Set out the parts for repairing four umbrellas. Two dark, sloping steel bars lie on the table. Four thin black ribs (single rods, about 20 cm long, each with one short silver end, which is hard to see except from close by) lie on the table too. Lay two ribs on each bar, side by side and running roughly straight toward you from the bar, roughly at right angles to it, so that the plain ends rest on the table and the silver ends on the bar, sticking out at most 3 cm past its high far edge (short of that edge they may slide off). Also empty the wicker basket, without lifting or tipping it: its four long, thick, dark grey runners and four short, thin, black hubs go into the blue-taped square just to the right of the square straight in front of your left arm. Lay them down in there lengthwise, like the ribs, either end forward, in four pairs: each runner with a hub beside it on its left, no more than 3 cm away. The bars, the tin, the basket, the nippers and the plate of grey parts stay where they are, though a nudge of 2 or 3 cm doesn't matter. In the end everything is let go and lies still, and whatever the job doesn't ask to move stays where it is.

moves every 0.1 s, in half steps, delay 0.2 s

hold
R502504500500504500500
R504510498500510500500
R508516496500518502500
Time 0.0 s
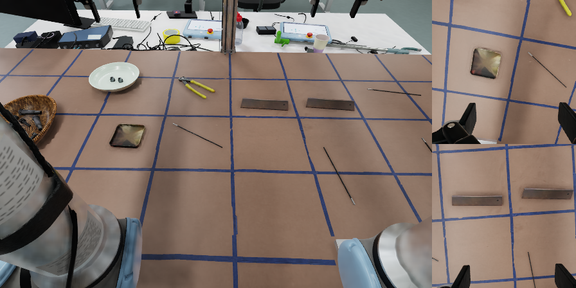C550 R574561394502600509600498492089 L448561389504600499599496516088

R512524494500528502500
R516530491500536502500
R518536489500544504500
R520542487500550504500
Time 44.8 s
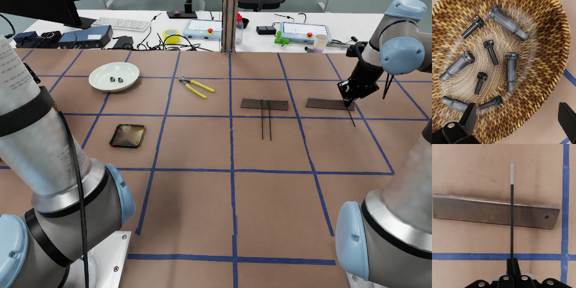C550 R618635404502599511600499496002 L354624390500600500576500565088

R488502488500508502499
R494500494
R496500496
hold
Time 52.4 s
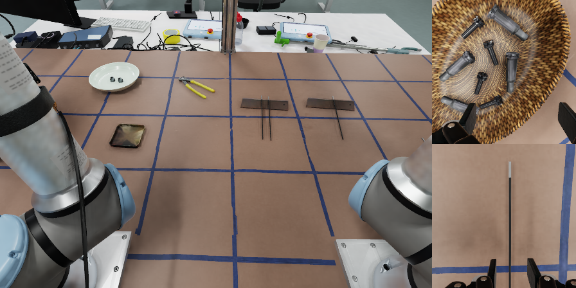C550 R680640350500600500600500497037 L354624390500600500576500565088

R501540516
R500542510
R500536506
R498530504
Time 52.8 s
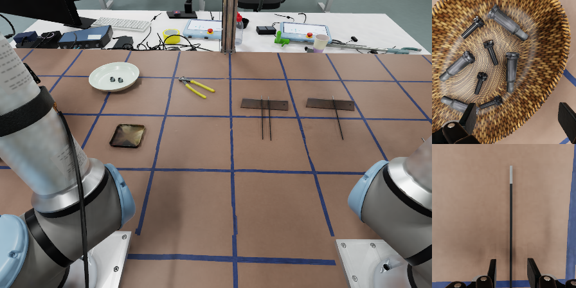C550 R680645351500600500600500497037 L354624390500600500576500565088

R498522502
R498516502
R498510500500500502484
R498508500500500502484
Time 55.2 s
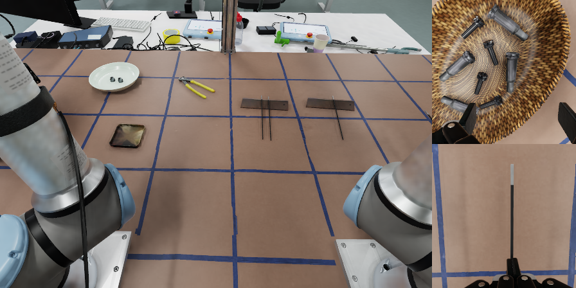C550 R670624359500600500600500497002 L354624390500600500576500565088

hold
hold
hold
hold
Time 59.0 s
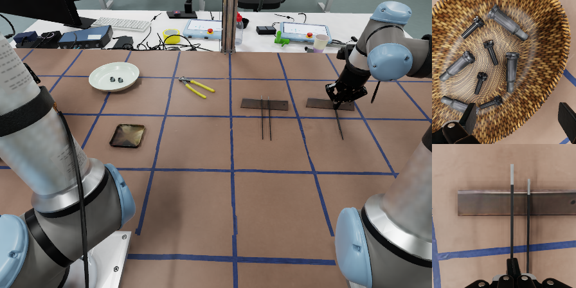C550 R609637402501599512599500489002 L354624390500600500576500565088

R498552494
R498542494
R498532496
R500524496
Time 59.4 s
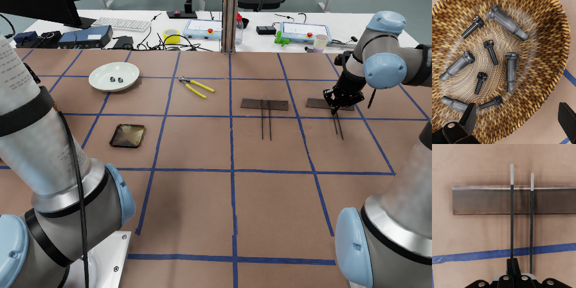C550 R609642402501599512599500489002 L354624390500600500576500565088

R500518496
R500514498
R500510498500500500514
R500508498500500500510
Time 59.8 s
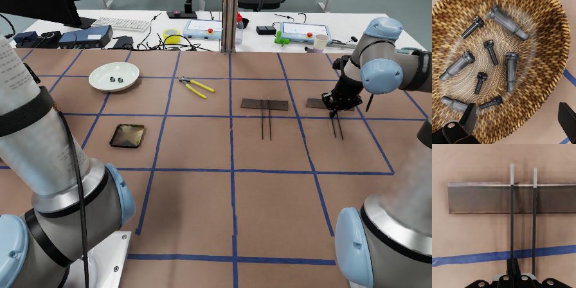C550 R609644402501599512599500489002 L354624390500600500576500565088

R500506498500500500510
R500506498500500500510
R498458498
R498410498
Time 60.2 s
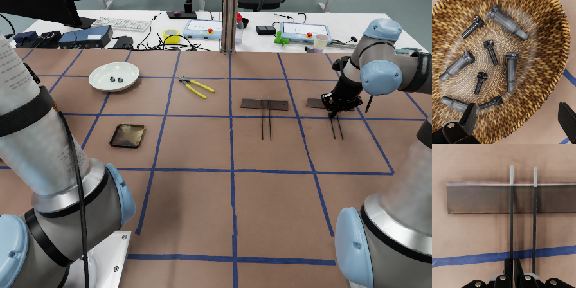C550 R609645401501599513599500489015 L354624390500600500576500565088

R498370498
R500342502
R500344500500500500540
R500350500500500500540
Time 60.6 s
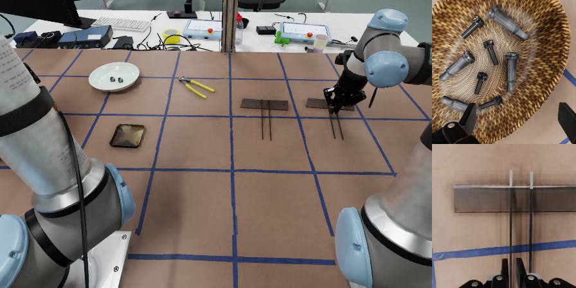C550 R609635401501599512599500489012 L354624390500600500576500565088

R500390500500500500540
R498426500500500500540
R498456500500500500540
R498476500500500500540
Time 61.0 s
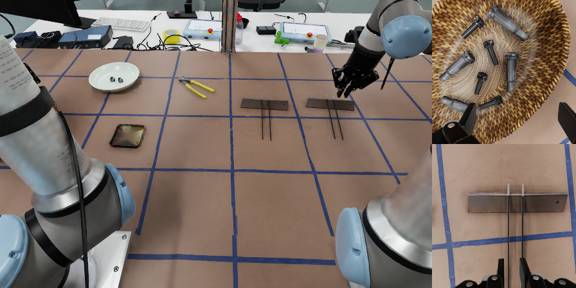C550 R609619401501599512599500489037 L354624390500600500576500565088

R498486500500500500538
R500490502500500500537
R500494502500500500533
R500496502500500500522
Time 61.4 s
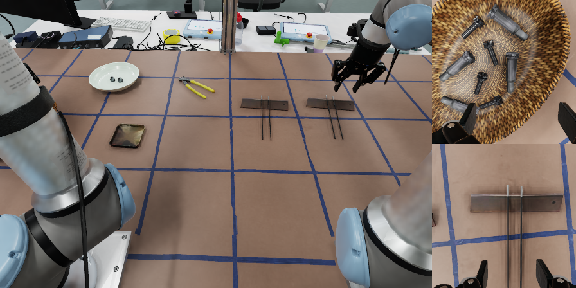C550 R609617401501599512599500489067 L354624390500600500576500565088

R500498500500500500506
hold
hold
hold
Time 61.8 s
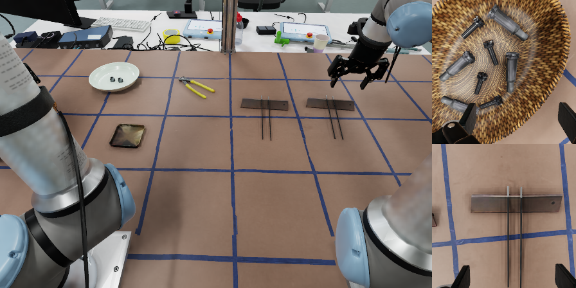C550 R609616401501599512599500489089 L354624390500600500576500565088

hold
L500512500500500500460
L498524500500502500460
L496536502500504500460
L496544502
L494548502500506500460
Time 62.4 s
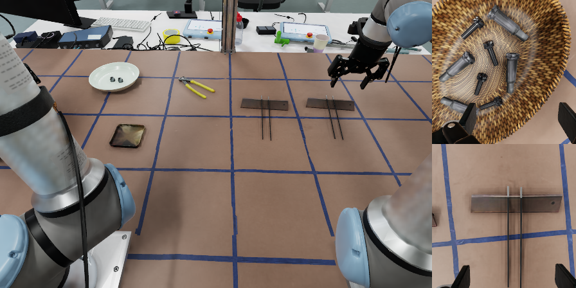C550 R609616401501599512599500489089 L354625390500600500576500565073

L496542502500504500475
L496544500500504500484
L496544500500504500484
L496548500500506500500
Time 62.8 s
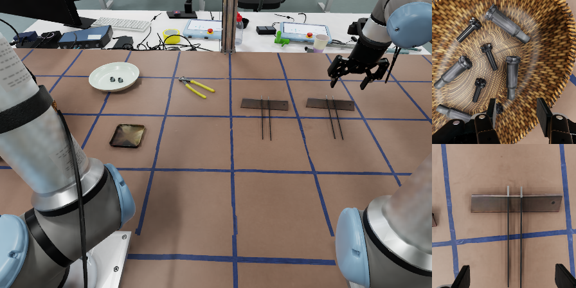C550 R609616401501599512599500489089 L353630391500600500577500564035

L494550502
L494550502
L494544502500504500500
L496544500
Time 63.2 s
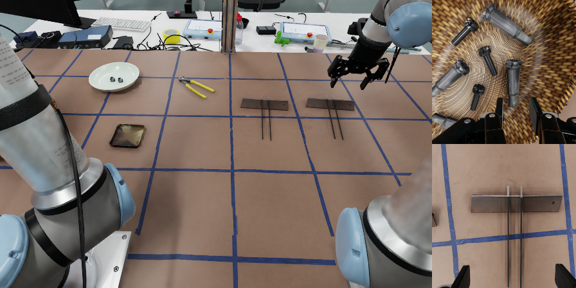C550 R609616401501599512599500489089 L353636391500600500578500562032

L498544500
L500546500
L500546500
L500538498
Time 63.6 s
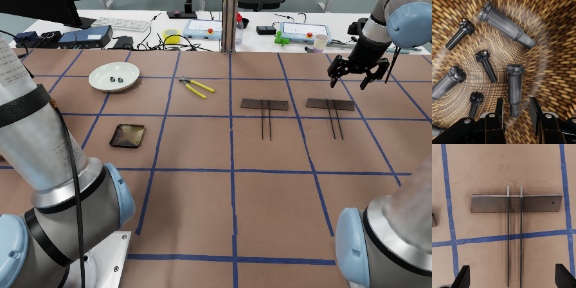C550 R609616401501599512599500489089 L352641391500600500579500561032

L500530498
L500520498498500500468
L500514498498500500468
L500508498498500500468
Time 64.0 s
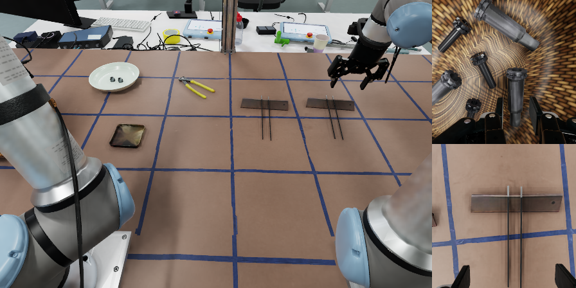C550 R609616401501599512599500489089 L352645391500600500579500561032

L502506500
L502456500500500500482
L502408500500500500483
L524368501500500500483
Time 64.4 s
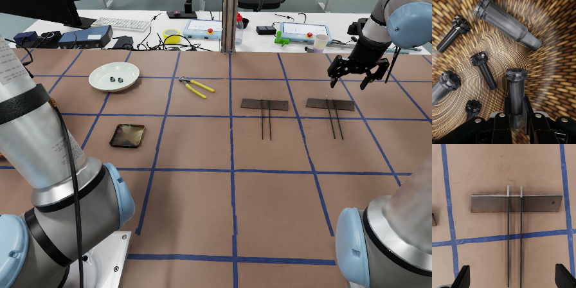C550 R609616401501599512599500489089 L352646391500600500579500561016

L546342502
L582344501
L612354498
L596392498
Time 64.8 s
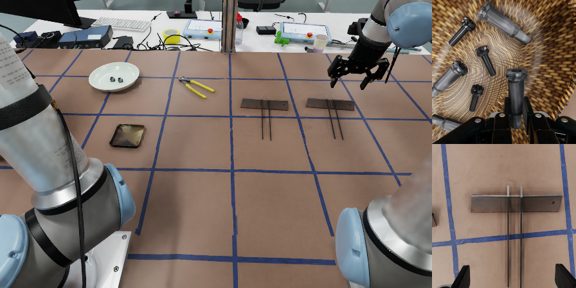C550 R609616401501599512599500489089 L356630391500600499579500561016

L570430497
L542460498
L522480499
L512490500
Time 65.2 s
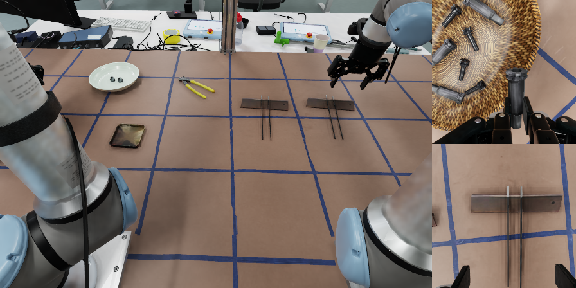C550 R609616401501599512599500489089 L366618391500600500579500561016

L506496500
hold
hold
hold
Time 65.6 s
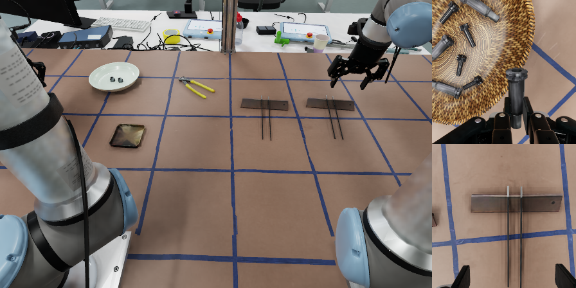C550 R609616401501599512599500489089 L368617391500600500579500561016

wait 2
L510504506500502500490
L541508522500508500490
L590516546500516500490
L653526572500524500490
L720536589500532500490
L687530573500528500490
